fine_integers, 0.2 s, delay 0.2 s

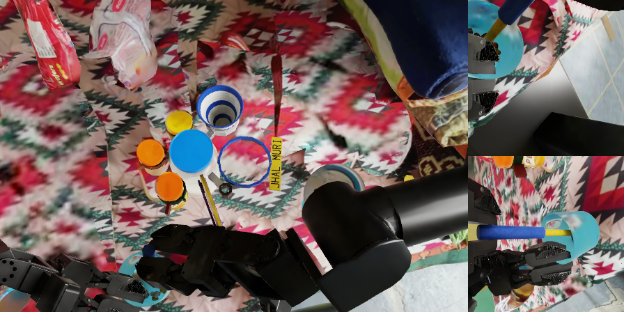R 274 113 193, 33 71 -63, -79 57 23, 19. L 216 175 67, -36 -61 -70, -82 57 -8, 7. Camera 158 6 865, 34 -8 -94, -23 -97 0
27389,11271,19267,-9663,21605,7416,1881,21625,17537,6746,10814,-21679,5515,651

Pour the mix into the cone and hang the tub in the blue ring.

28733,10902,19386,-9701,21571,7391,0,21636,17518,6750,10812,-21680,5507,0
